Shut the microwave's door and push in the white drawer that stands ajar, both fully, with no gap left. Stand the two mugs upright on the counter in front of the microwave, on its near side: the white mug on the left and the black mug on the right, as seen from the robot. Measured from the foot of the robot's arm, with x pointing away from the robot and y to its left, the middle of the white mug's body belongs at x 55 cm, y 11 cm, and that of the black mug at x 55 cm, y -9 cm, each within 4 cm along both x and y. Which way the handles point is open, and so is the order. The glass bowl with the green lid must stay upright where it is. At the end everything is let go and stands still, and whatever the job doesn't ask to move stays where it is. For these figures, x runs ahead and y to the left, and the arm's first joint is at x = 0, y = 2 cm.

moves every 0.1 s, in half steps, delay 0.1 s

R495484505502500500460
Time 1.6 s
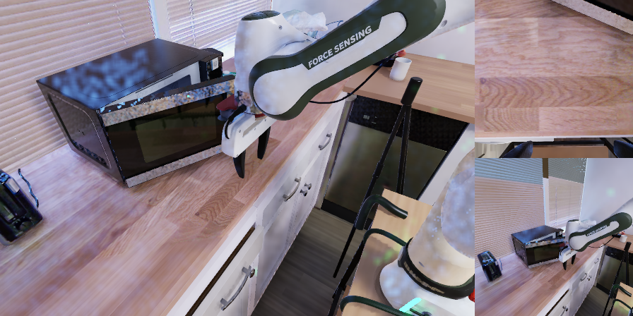C541 R507619379499600499557501582084e600503321

R488468510502500502460
R475432524505500505460
R463398534507498507460
R452374550509498508463
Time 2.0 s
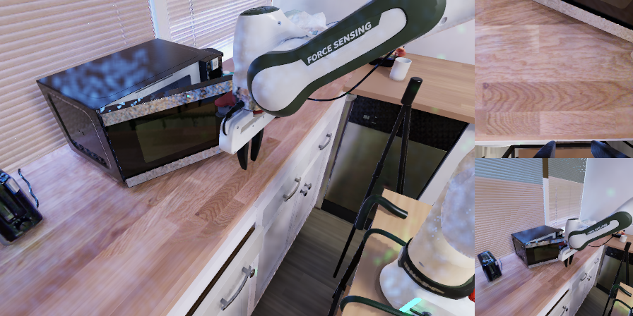C541 R504615380497600500557501582029e600503321

R445362565511498508479
R436380582509498506500
R428406595508498503500
R428444597
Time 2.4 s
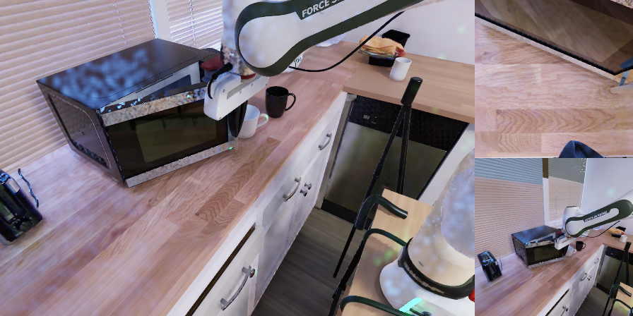C541 R495598388491599505557501582000e599503322

R424474594502498498500
R435494580
R445500565
R465498545
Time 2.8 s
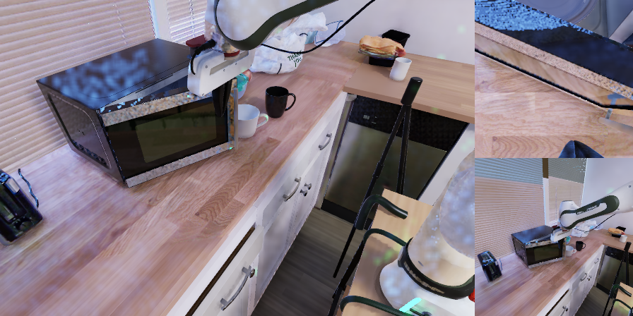C541 R486592399489599506557501582000e592503329

R483492527
R495488517
R502486511
R504488511
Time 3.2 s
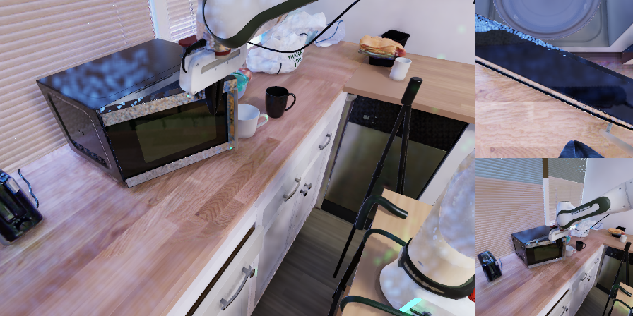C541 R482593402489599506557501582000e588504333

R504490511
R503492509
R501494506
R499498504
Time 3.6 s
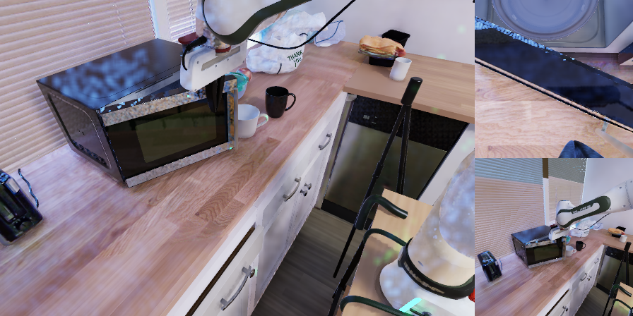C541 R483592403491599507556500583000e588504333

hold
R498504502
R498504500
hold
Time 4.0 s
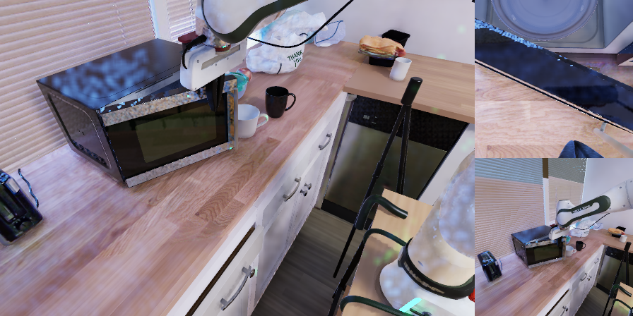C541 R483592404491599507556500583000e588504333

hold
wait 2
R492498513
R483500527
R474500544501500504500
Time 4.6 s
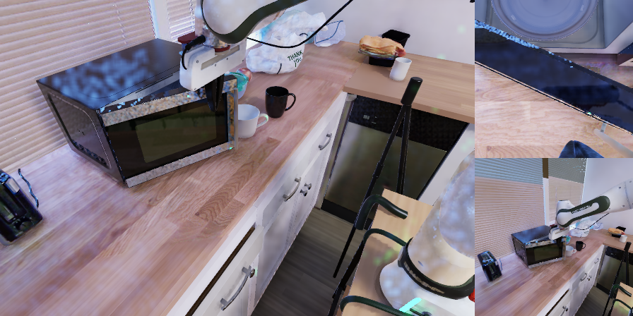C541 R482592404491599507556500583000e587504334

R465502557
R454504575504500509500
R442504585508500512500
R432504593511500516500
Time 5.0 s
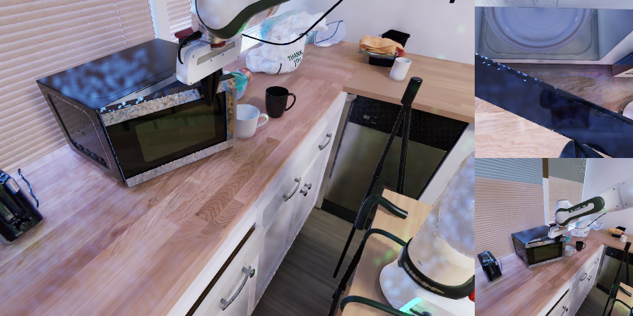C541 R479591412489599507556500583000e583506338

R426502592511500516500
R431502579509500516500
R438500564510500514500
R448498550506500509500
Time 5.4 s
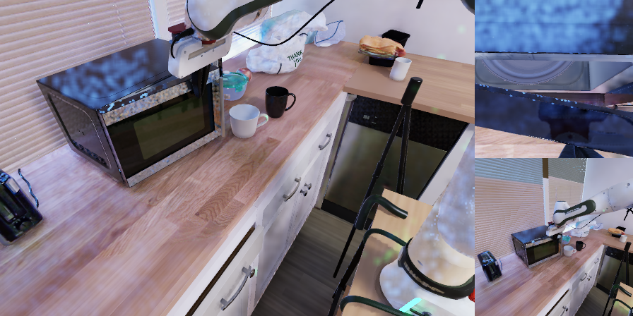C541 R470592424482598512556500583000e577509345

R457496537505500507500
R462494530503500505500
R464494528
R472494519
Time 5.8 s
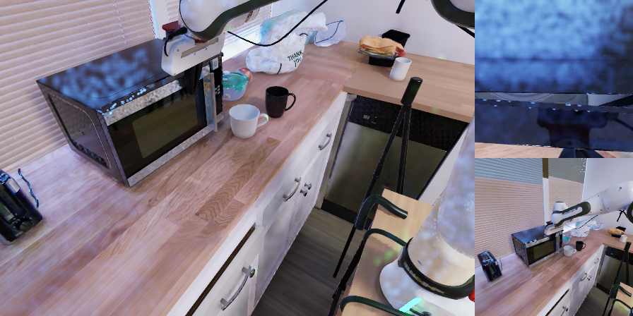C541 R465592429480597514556500583000e574512349

R481496513
R489496506
R489494504
R489494504
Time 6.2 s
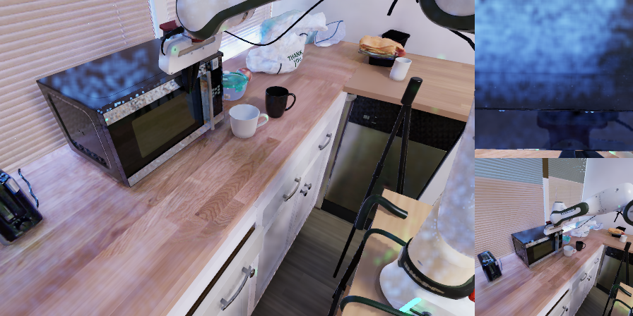C541 R463593431480597514556500583000e572513350

R489494504
R489494504
R489494504
R489494504
R489494504
R489494504
R489494504
R489494504
R501494496502500502540
R510494490502500502540
R530492479500500500534
R500500500500500500514
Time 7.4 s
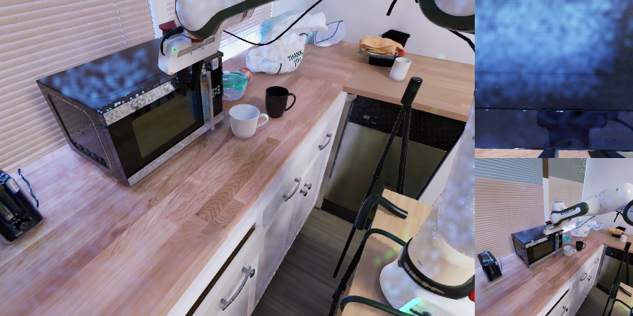C541 R463593430480597513556500583036e572513350

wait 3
R514500490
R528500481501500504500
R555498465500500500500
R582496450497500495500
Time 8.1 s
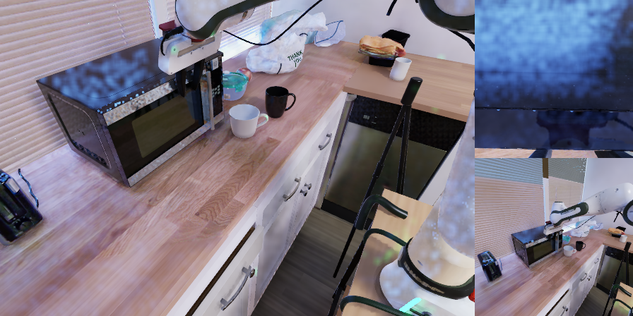C541 R463593430480597513556500583044e572512350

R624504441496490489500
R655512441495478483500
R666532461498456479500
R662550483502440478500
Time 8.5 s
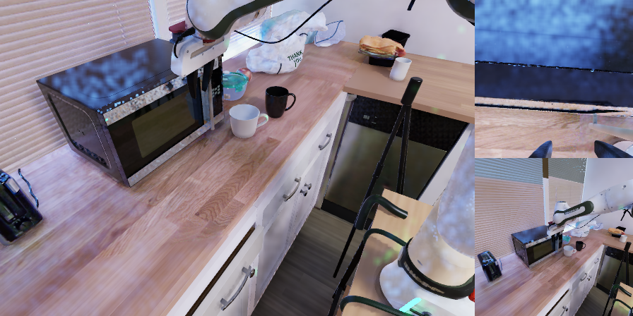C541 R476593427485598513547496588045e578509346

R650566501504430478500
R638574511506424481500
R627576517507422483500
R624574521509422483500
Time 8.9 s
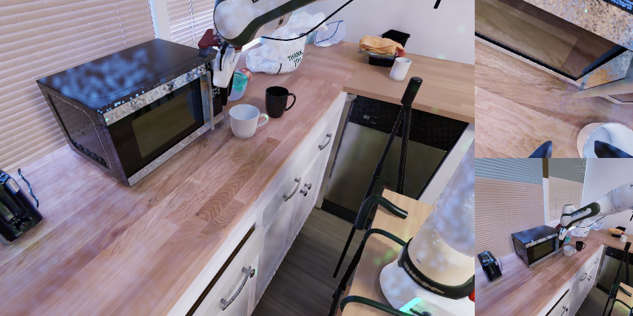C541 R491601432490599511514490598045e583507344

R615566515509430483500
R604558509509438485500
R584544497506452489500
R569534490505464493500
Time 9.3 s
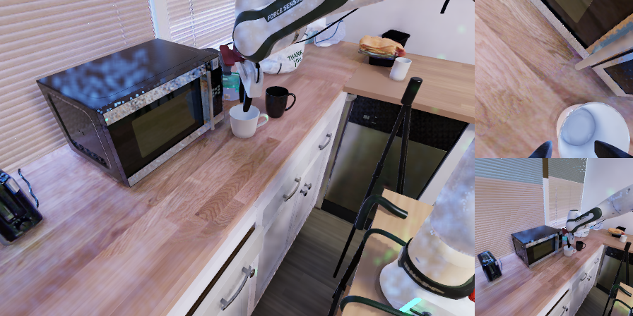C541 R504610439494599513477485596045e584507345

R552520481503478496500
R541512477500488498500
R534506472
R532504471
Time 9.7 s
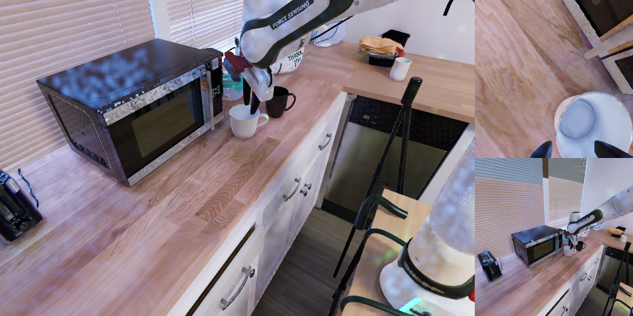C541 R508613441494599515465484592045e585507346

R532504471
R532504471
R529504473
R527506474
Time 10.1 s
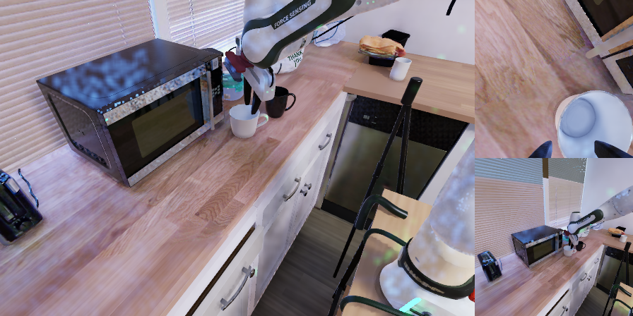C541 R509613440494599515465484592045e585507345

R520510477
R511512486
R501510492
R496506499
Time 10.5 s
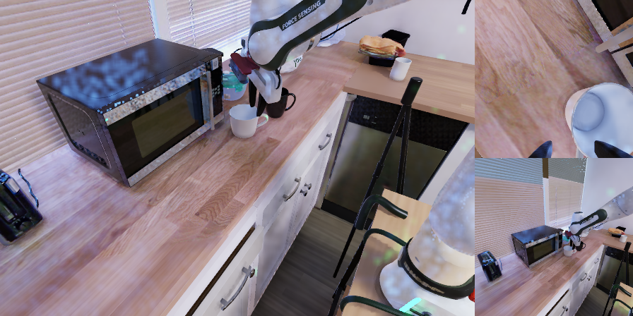C541 R513613437495599515465484592045e588506342

R493502503
R491500504
R491500504
R491500504
R493502505
R493502505
R495502505
R495502505
R495504503
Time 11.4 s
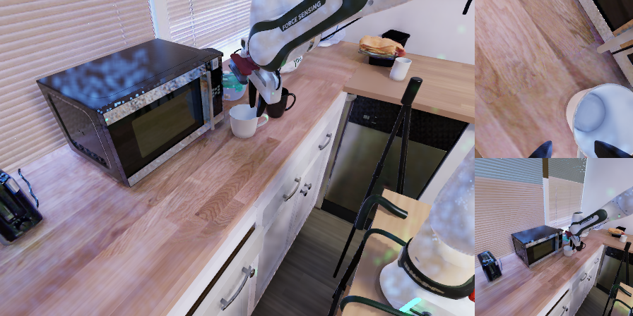C541 R513613437494599515464484592045e588506342

R496506501
R498506502
R498504500
hold
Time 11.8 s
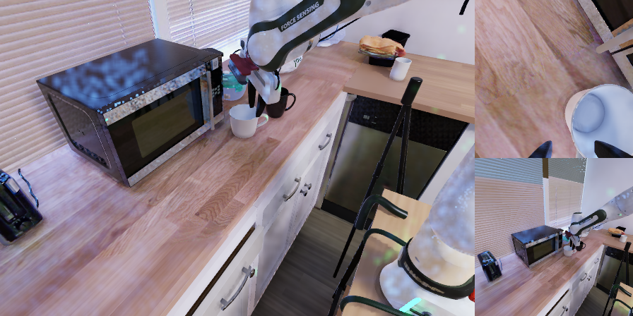C541 R512614438495599514464485592045e587506342

hold
R500498498
R503498496
R503498496
R503498496
R503498496
R503498496
R503498496
R494514499
R486528499
R481550503
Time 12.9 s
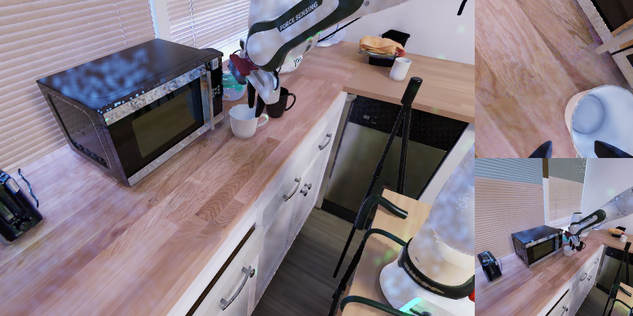C541 R512614437494599514465485592045e587506343

R476568508
R479578514
R483582517
R487574518
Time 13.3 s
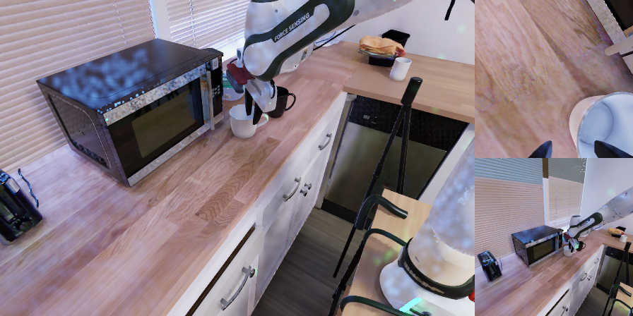C541 R510622437495599512464487592045e584508347

R489562516506504501500
R493540515506504501500
R498522514506504499500
R500508512506502499500
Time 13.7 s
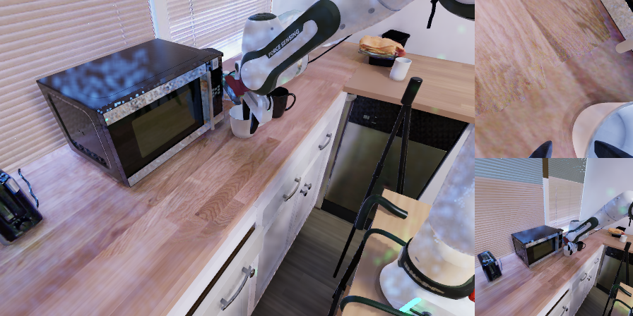C541 R508630438494599512464487592045e581510351

R500502512506502499500
R500502512506502499500
R500502512506502499500
R502502511506502499500
R503504509
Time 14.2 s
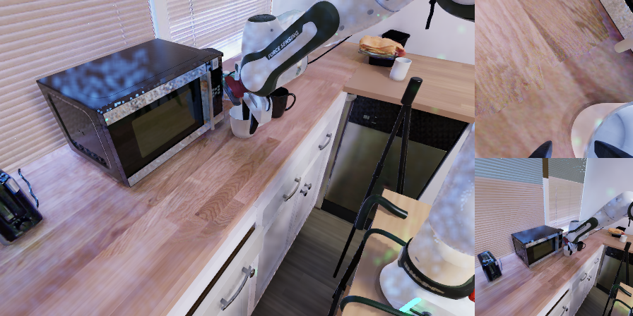C541 R508630439494599513465486593045e580510351

R503506505
R502506500
R500504498
R499502496
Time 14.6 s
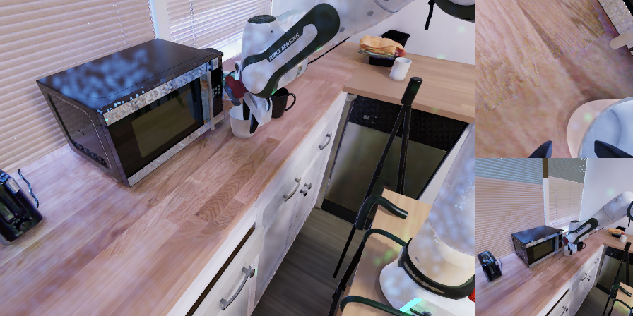C541 R508631440495599514465485593045e580511352

R499500496
R499500496
hold
hold
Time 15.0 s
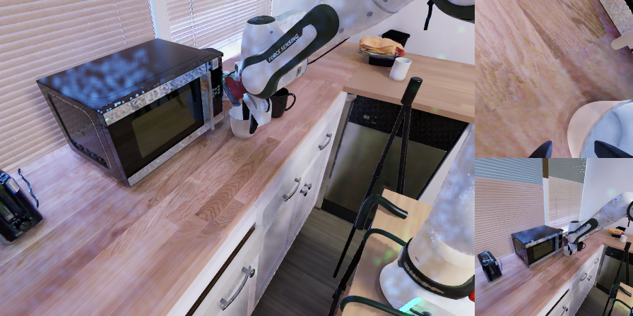C541 R508631440495599514465485592045e580511352

hold
hold
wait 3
R502498498500500500460
R502498498500500500460
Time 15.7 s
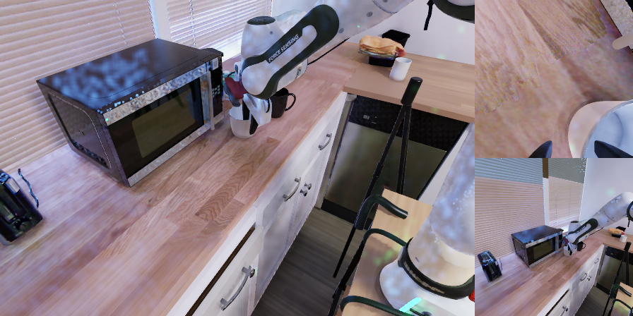C541 R508631440495599514465485592037e580511352

R502498498500500500470
R500496498500500500490
R503498496500500500495
R503498496500500500495
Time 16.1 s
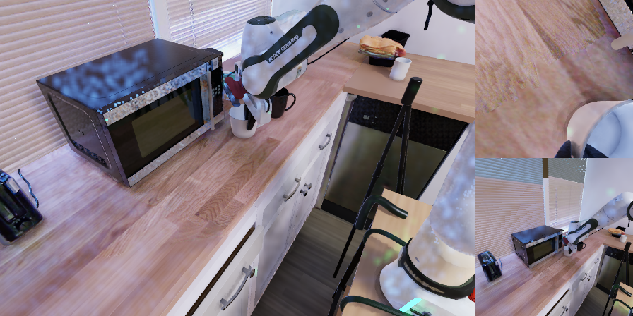C541 R508631440495599515465484592006e580510351

R503498496500500500495
R503482496
R503464496
R503438496
R502414498
R500406498
R496410499
R494432501
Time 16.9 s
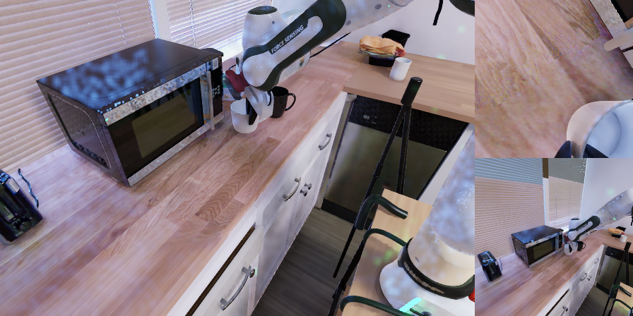C541 R509624439495599515466484593006e582509349

R492456501
R490472500
R489480502
R489480502
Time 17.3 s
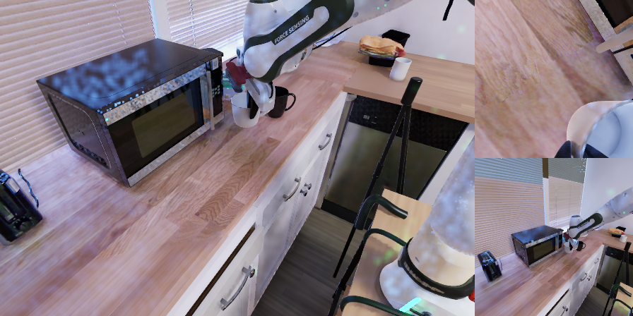C541 R510620439495599516466484593006e584508346

R487480502
R487482502
R489484502
R492490499
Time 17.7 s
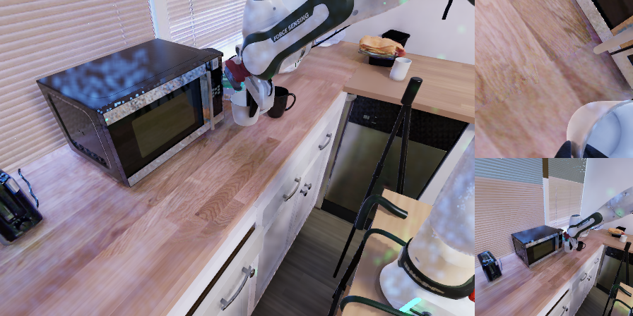C541 R509618440496599516466484593006e584508346

R496498497
hold
hold
hold
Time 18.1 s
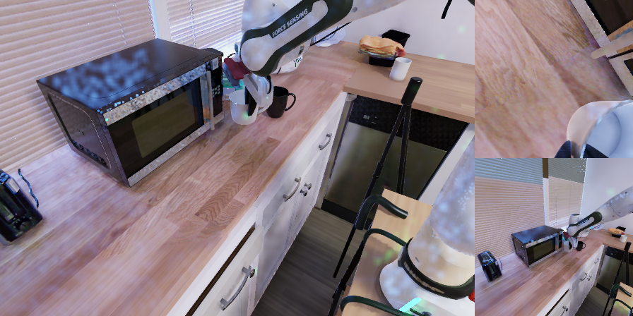C541 R508617440495599515465484592006e584508346

hold
hold
hold
hold
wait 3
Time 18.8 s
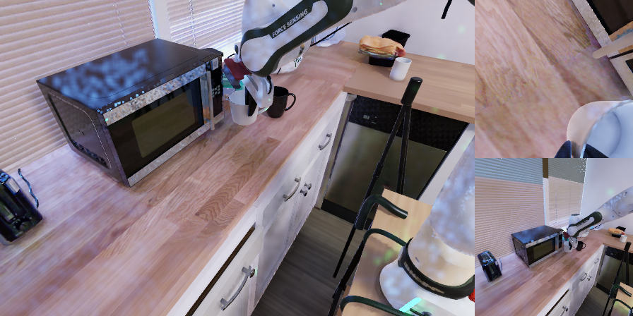C541 R508617439495599514465485592006e584508346

hold
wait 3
R493496482500506500495
R489494461500514500495
R478488419500530500495
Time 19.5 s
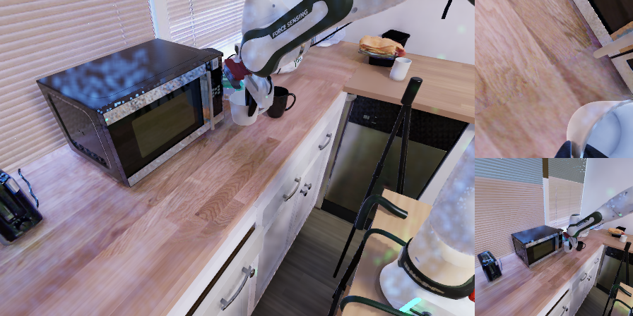C541 R508618439495599514466485593006e584508346

R471482379500542500495
R463476347502552498495
R461474332503558496495
R457476334505560493495
